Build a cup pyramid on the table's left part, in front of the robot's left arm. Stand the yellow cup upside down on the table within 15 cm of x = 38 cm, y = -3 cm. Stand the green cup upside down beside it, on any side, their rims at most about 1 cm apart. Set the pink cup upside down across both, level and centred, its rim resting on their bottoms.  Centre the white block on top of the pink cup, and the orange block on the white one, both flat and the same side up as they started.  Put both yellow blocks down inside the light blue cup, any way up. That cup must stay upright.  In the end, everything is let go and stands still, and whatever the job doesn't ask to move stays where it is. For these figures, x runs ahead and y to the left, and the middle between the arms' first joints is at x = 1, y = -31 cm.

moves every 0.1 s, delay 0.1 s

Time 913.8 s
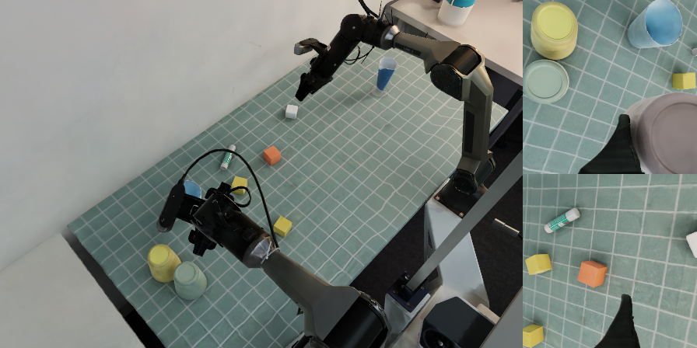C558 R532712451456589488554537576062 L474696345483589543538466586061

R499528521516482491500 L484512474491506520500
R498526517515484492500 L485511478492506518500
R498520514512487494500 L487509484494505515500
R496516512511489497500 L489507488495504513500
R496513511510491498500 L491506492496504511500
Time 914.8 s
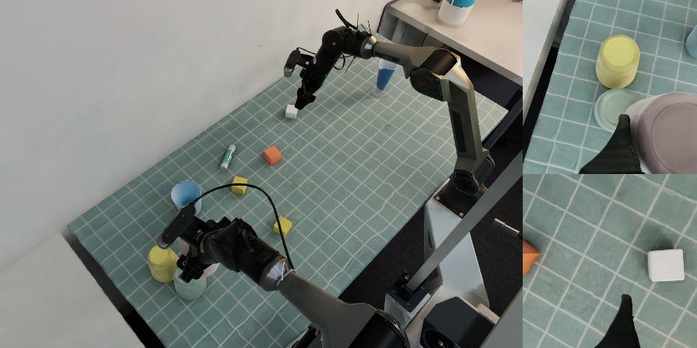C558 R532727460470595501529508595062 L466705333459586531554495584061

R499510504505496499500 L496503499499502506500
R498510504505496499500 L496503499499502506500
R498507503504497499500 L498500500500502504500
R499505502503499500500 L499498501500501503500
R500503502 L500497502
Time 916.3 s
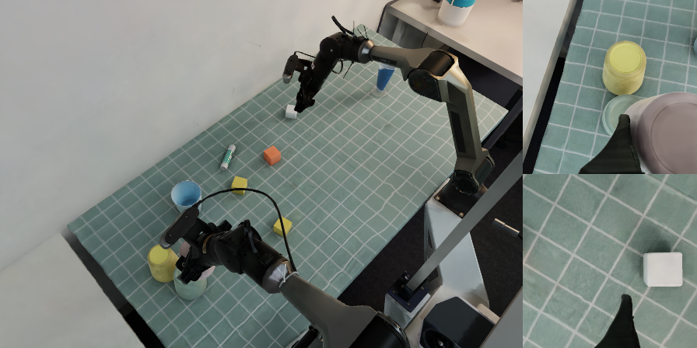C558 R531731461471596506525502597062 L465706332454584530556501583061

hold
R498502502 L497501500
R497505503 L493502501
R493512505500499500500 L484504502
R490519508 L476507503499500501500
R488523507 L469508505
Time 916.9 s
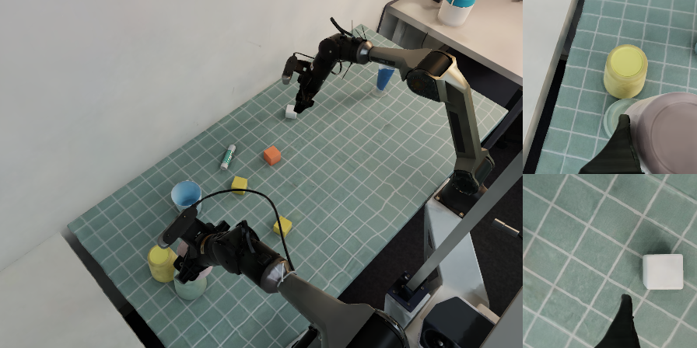C558 R531733461471596505525502597062 L463707332454583530557501582061

R488524506 L465507507
R489520504 L468508506
R490516504 L473508505500500501500
R492511503 L482508503
R494506503 L489508502
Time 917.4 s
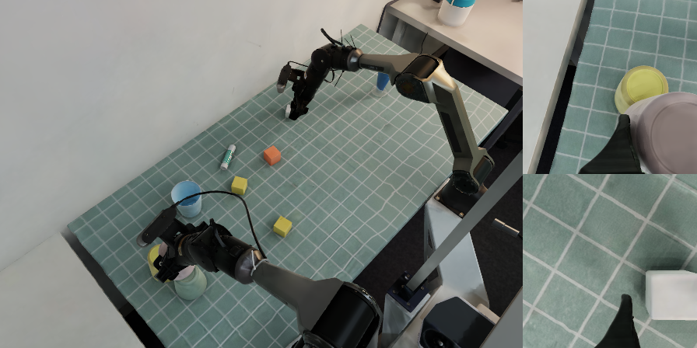C558 R528742463472596505524502597062 L452711334453583530557503582061

R495503502 L493505501
R496501502 L495505500
R496500501500499501494 L497505498500499499526
R496500501500499501494 L498505498499499499526
R497500501500500501488 L498505498499499499516
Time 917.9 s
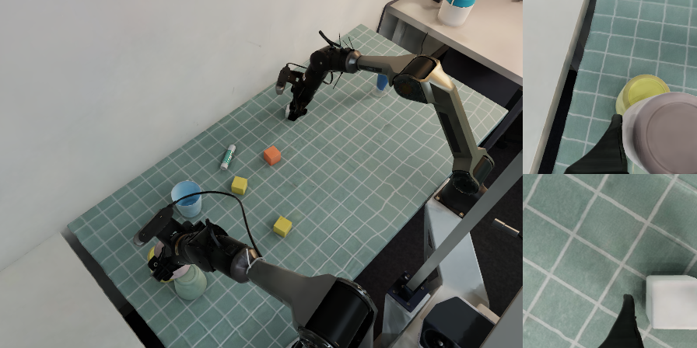C558 R527743463472596506524501597058 L450712335452582531558503582077

R497500501500500501488 L498506498
R497500501500500501488 L499506498
R497500501499500501488 L499506498
R497500500499500501488 L499506497
R497500500499501500488 L499506498
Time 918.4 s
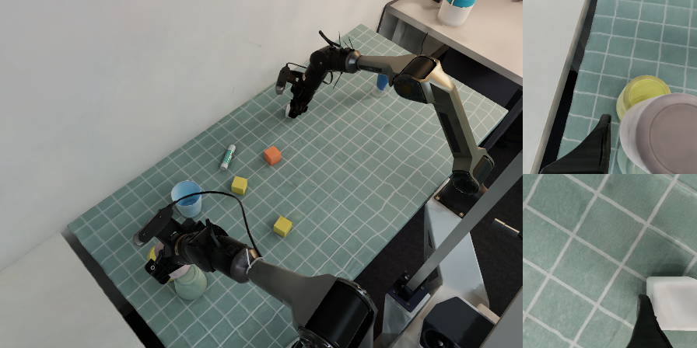C558 R527743463472596506523501597036 L450712335452582531557503582086

R498500500499501500488 L499506498
R498500500499501501494 L499506498
R499500500499501500494 L499506498
R499496500499501500494 L502500496
R499491500499501500504 L504495495
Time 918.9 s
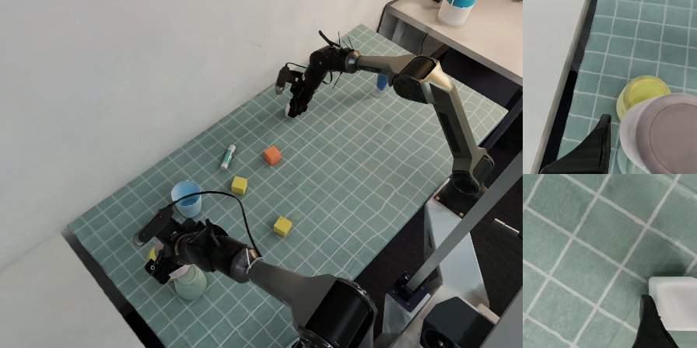C558 R527743463472596506523501597034 L450712335452582531557503582086

R500479496 L511480492
R501467493 L517466490499500498500
R505459483 L529458494498500496500
R508455475 L540459500497500495500
R511464470 L546474507497500493494
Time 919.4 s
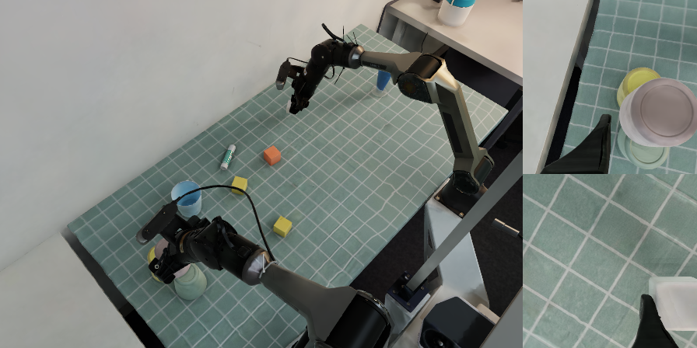C558 R527735460472596506523501597034 L456702333454584529557503582086

R513476467 L545486510496499493494
R513484468 L542494512496499493500
R509490479 L528495508497499496500
R507491480 L527499509497498496494
R508492478 L530502513497499496494
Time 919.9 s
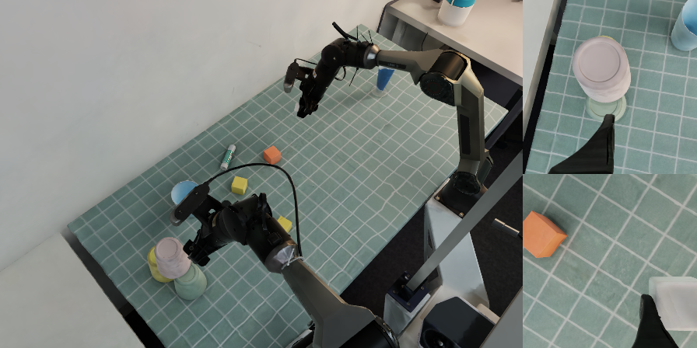C558 R532726449473596505523502597034 L472698337461588526558502581081

R511492473 L536504516497499495500
R507492479 L526504511497499496500
R507493479 L526508512496498496494
R508495477 L529511515495498495494
R511496472 L533513518495499494500
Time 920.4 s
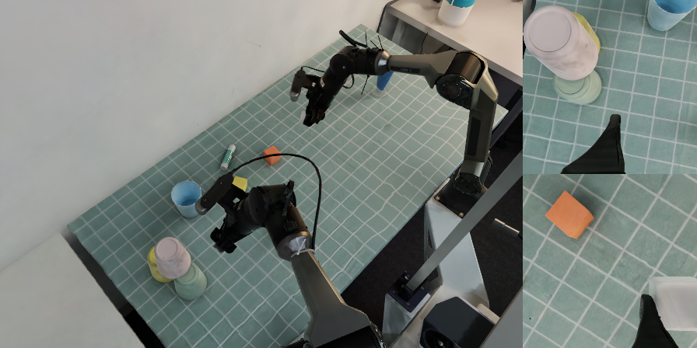C558 R536724438473596505523501597034 L486700344465591524559501581071

R508496478 L525510513496499496500
R508498479 L525512513496499496494
R508500477 L527515515495499496494
R510501473 L531518518495499495500
R507500479 L523513513496499496500
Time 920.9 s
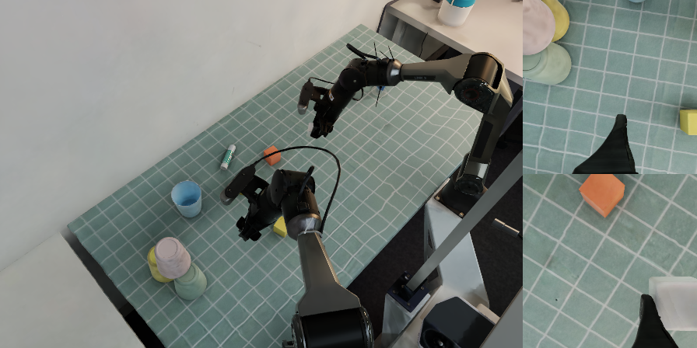C558 R539724429473596506523501597034 L496705350471593520559501581065

R507503480 L522515513496499496500
R507506479 L525519515496499495500
R509509476 L529523517495499494500
R506507481 L523519514497499495500
R504507486 L518518513498499496500
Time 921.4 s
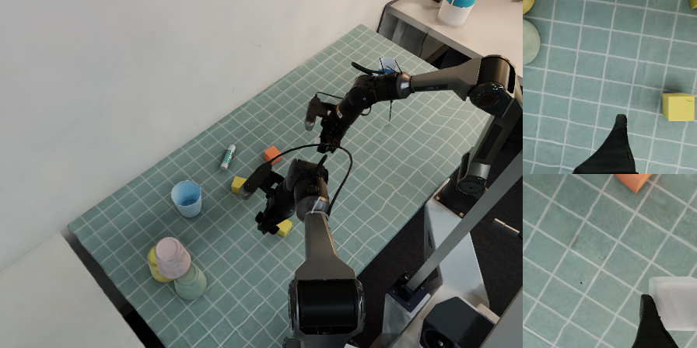C558 R544727417473596506523501597034 L508714357476596514559503580065

R503508490 L515517512498499496500
R503508491 L513516511498499496500
R502507493 L511514510498500496500
R501505494 L510511508499500497500
R500504496 L508509507
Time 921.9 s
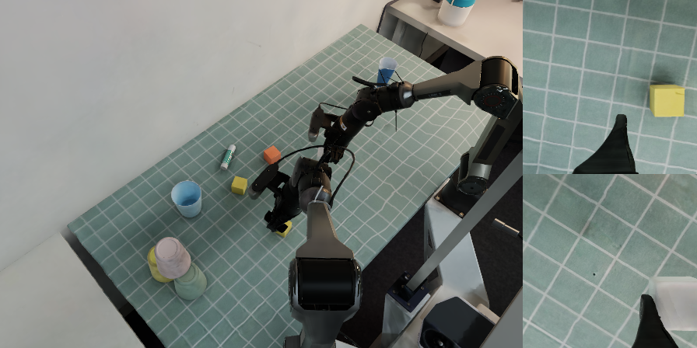C558 R546732413473596506523500597034 L513721360480597511559503581065

R500502497 L507506506
R500502498 L505507504499499498500
R500503498 L505508503
R500504498 L504509504
R500504498 L504508503499500498500
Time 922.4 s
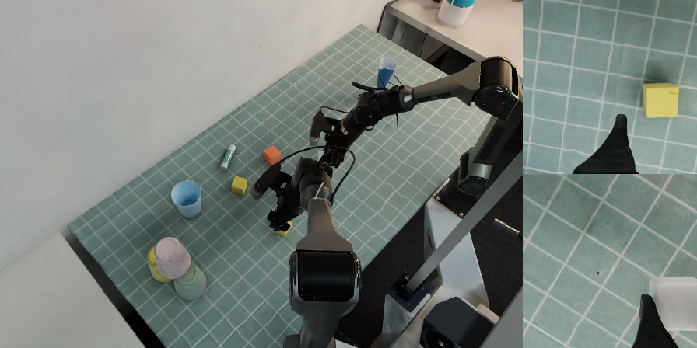C558 R546733411472596507523500597034 L514724362482598511559502581065

R500503499 L503506502
L503504500
L502503499
L501503499
L501503498
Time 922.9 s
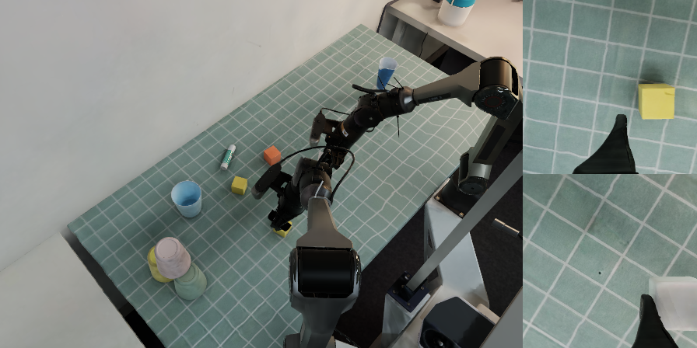C558 R546734411472596507523500597034 L515725363483598512559501581065

L501503498
L501503498
L501503498
L501503498
L501502498
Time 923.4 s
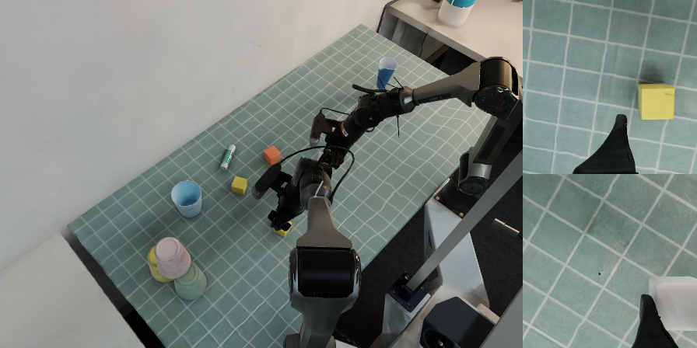C558 R546734411472596507524500597034 L515726363483598512559501581065

L501501498
hold
hold
hold
R500503500 L501506500499499500500
R500506500 L502511502
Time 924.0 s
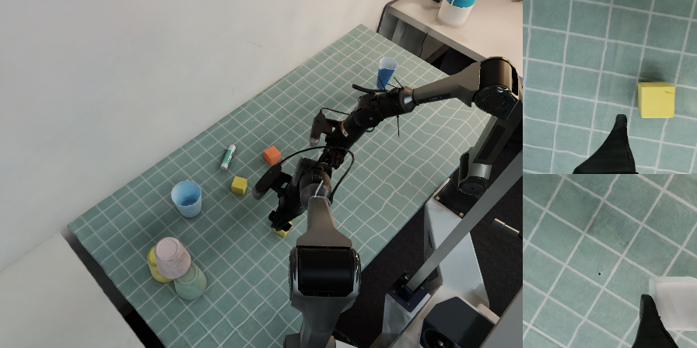C558 R546734411472596507524500597034 L515726363483598511559501581065

R500513500 L502523505499498500500
R500518500 L503533507
R500519500 L500537507500498500500
R500517500 L497536506
R499512500 L496527505
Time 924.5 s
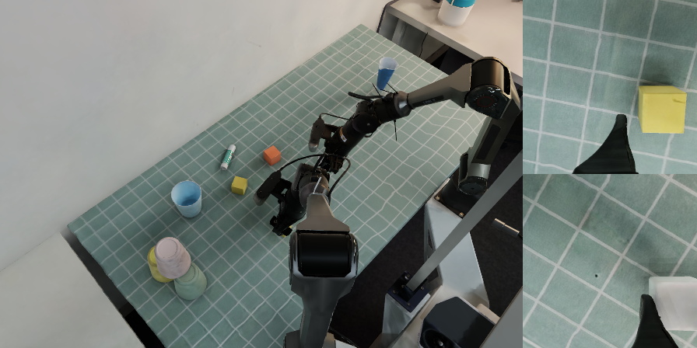C558 R547740411472596507524500597034 L516737364484598508557502582065

R499509500 L495518504
R499505500 L496510503
R500503500 L496505501
R500501499500500501527 L496502500501499501494
R500501499499500501527 L496501500501499501494
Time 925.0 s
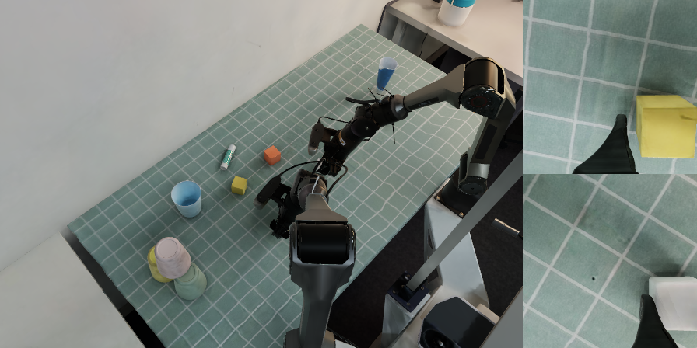C558 R546743411472596508524499597038 L516743365484598509558502581063

R500500499499500500517 L496501500501499501488
L497500500501499501488
L497500500500499501488
L497500500500499501488
L497500499500499501488
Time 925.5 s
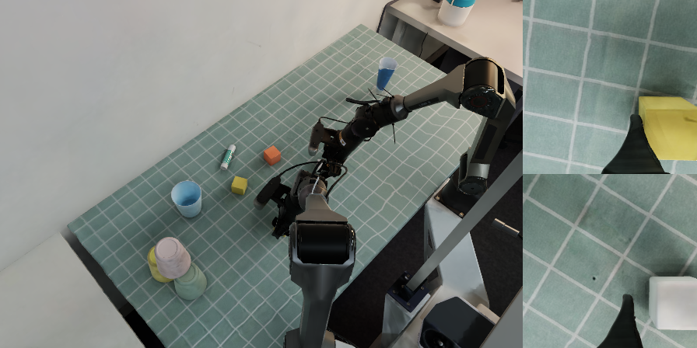C558 R546743411471596507523499597060 L516743365484598509558502582043

L497500500500499501488
L496500500500499501488
L496500500500499501488
L496500500501499500488
L497500500501500500494
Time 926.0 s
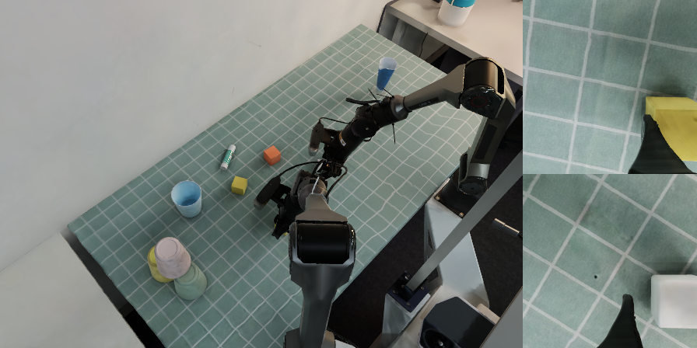C558 R547743411472596507523500597060 L516743365484598509557502582028

L497500500500500501494
R501494500 L497494500500500501494
R503488500 L497487500500500501504
R509473500501502501500 L491472502
R513458500502504503500 L485457504502501501500
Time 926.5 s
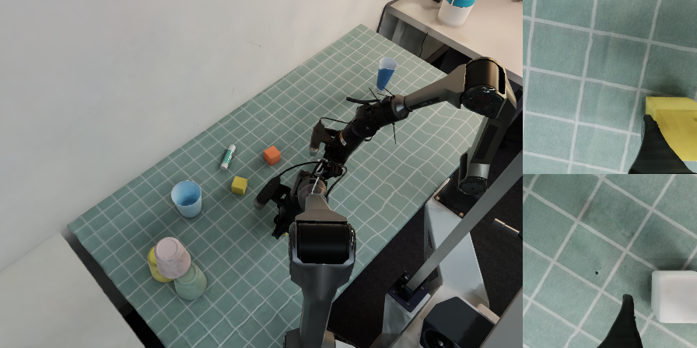C558 R548742410473596506523500597060 L516743365483598509558502582028

R522448506504509505500 L472448508503503501500
R530446512505514506500 L461446510503504502500
R539451522506518508500 L451451512502504502500
R546457530507521508500 L446455512502504503500
R544467532507520507500 L448464511502504502500
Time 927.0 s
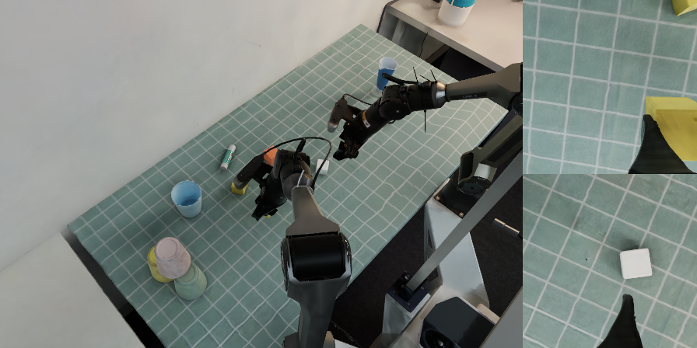C558 R556721414465592516539498592060 L503725370482598512561501579028

R540475530506518506500 L454472509502504502500
R536479528505516506500 L458479509501504501500
R526487519504511504500 L472487506
R525487520504511504500 L471488506500503501500
R528486523504512504500 L466488507
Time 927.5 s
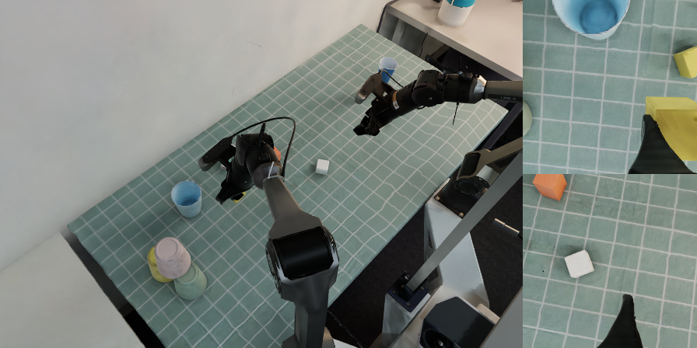C558 R570711425462588530559497581060 L485716374481597515565501576028

R533483527505514505500 L461487510501503502500
R525488519504510503500 L469489506
R525489518504510504500 L469492506501502501500
R527488520504511505500 L466494507502502501500
R530485523504512505500 L463495509502503501500
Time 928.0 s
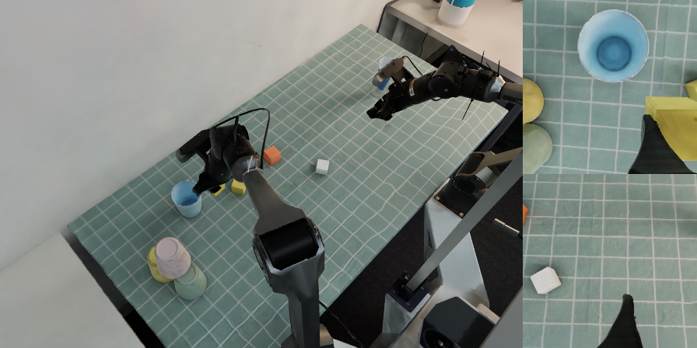C558 R580705434464584541571496570060 L473713378480597516568501574028

R522487517504509505500 L469496506502502502500
R518489515503508504500 L475500505501502501500
R516489513503507504500 L479502505
R516489513503507504500 L481503505501502501500
R513488511504506504500 L483503504
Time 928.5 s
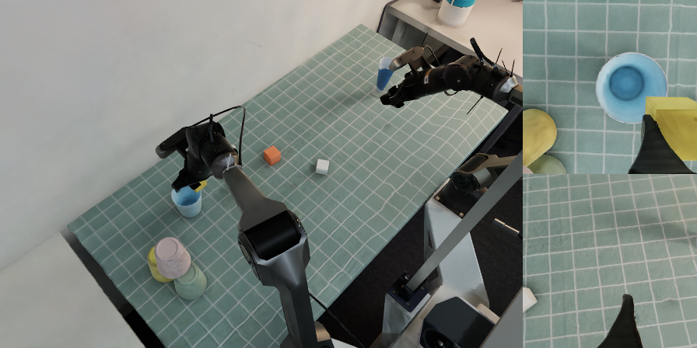C558 R589701441466580548580498560060 L462715380481596518570501571027

R510489509504505503500 L485501503
R508490508503504503500 L487499504
R506491507503503503500 L489497504503500501500
R505490507503503503500 L490498504503500502500
R505490506503503502500 L490500505503500502500
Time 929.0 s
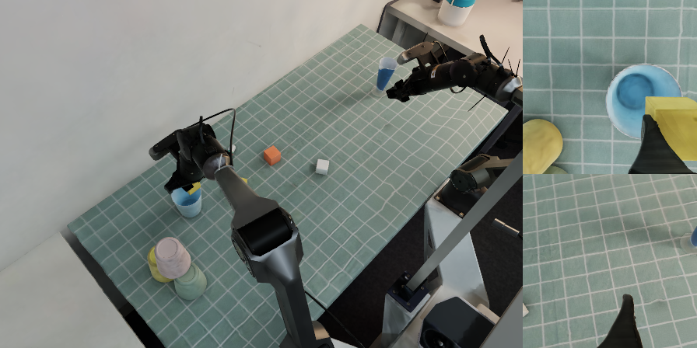C558 R593699444467579551584500555060 L458717381481597517571502570027

R506490507504503502500 L490501505
R505491506503503502500 L491501504
R504492504503502502500 L492499503
R502493503503501502500 L494496503
R501494502 L494495502
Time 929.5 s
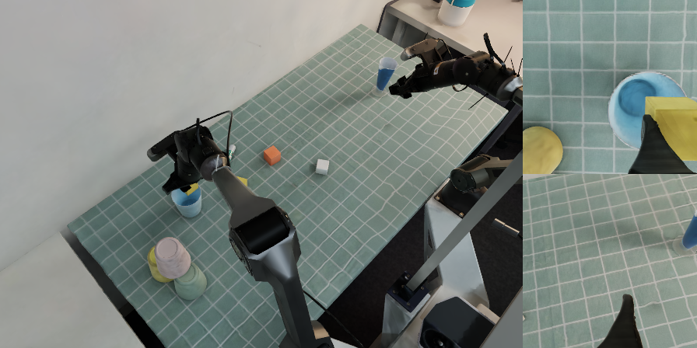C558 R594698445467578553585500552060 L457719381481597517571502570027

R501495502 L495495502
R500495502 L495495502
R501495501 L495495502
R501495501 L495495502
R500495502 L495495502
R500495502 L495495502
R500495502 L495495502
R500496502 L496495502
R500496502 L496495502
R500495502 L498496502
